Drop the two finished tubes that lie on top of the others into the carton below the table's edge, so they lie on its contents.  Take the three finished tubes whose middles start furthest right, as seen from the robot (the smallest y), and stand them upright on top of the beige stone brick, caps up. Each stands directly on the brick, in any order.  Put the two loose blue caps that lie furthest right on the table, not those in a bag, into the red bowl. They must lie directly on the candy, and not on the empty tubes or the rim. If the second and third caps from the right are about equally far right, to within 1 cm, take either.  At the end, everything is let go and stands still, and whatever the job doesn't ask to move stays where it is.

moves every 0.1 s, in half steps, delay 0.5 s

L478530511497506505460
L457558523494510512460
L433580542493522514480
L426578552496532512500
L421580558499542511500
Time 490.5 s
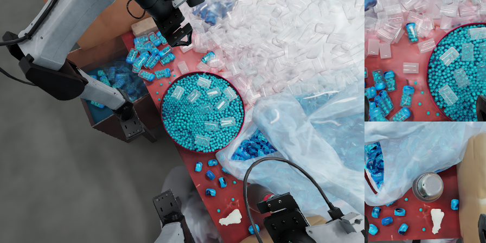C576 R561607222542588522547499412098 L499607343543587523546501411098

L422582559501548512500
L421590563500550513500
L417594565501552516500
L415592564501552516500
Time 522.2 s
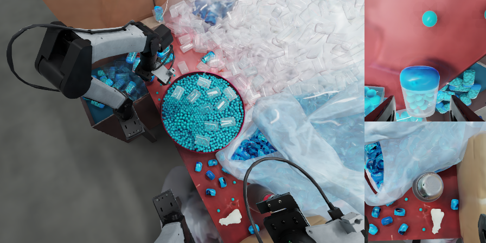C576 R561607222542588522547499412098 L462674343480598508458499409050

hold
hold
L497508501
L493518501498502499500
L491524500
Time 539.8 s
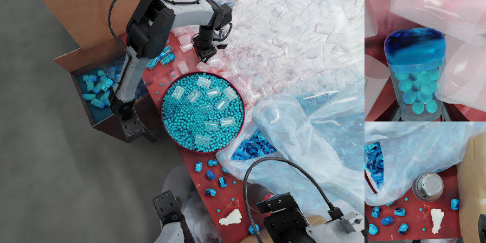C576 R561607222542588522547499412098 L522680367501600495542495409034

L450494483504466502500
L465494489504466502500
L473494491502468501500
L482494495502478501518
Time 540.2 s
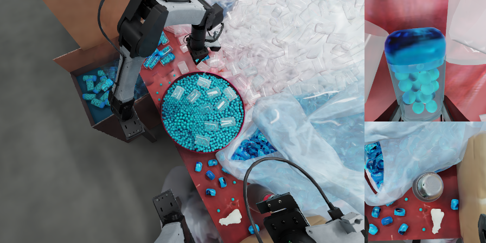C576 R561607222542588522547499412098 L513680366501600493534493406034

L486494497504484502519
L489494499504490502511
L488494501504492502500
L488494501504494502500
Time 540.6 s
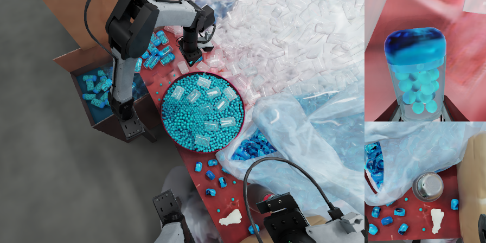C576 R561607222542588522547499412098 L507680363501600493546493411034

L488494501504494502500
L503490515506496505500
L523488530508498511500
L535488533505500516500
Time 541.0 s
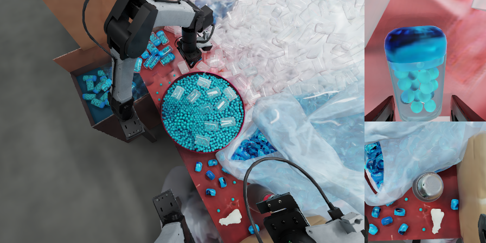C576 R561607222542588522547499412098 L507680363502600493550493414051

L536500530500500522500
L528512515494502524500
L529512510495502522500
L519512503496502516500
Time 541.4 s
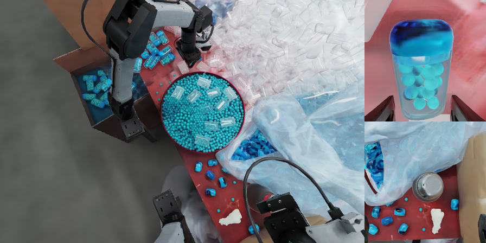C576 R561607222542588522547499412098 L506679363500600494553495415051

L513512497495502511500
L509510496495502506500
L514510498
L514508498
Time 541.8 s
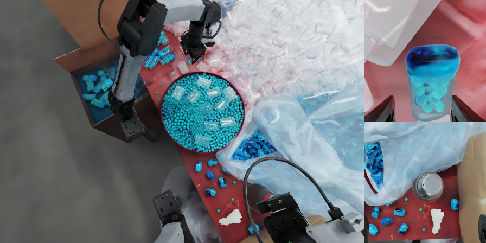C576 R561607222542588522547499412098 L508678367488599491554499416051

L514508498
L514508498
L514508498
L513506497
